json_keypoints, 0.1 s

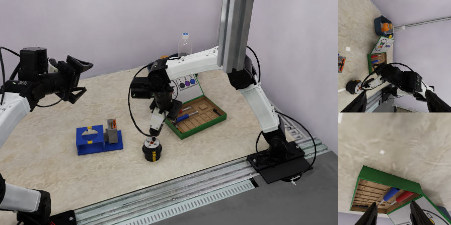R 255 -99 78, 23 -24 -94, 77 64 2, 48. L 254 169 324, 49 -80 -35, 4 -38 92, 79. Camera -643 245 909, 72 -27 -64, -36 -93 -1
{"right": {"points": [227.7, -69.6, 190.9, 229.0, -120.5, 77.1, 280.8, -77.2, 78.3]}, "left": {"points": [195.2, 264.5, 366.2, 256.2, 150.0, 369.5, 252.6, 188.0, 278.5]}}

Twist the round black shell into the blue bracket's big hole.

{"right": {"points": [178.9, -43.5, 207.5, 191.0, -106.5, 94.6, 249.1, -25.9, 99.7]}, "left": {"points": [200.6, 269.9, 380.8, 254.8, 152.0, 388.1, 246.3, 184.4, 294.2]}}
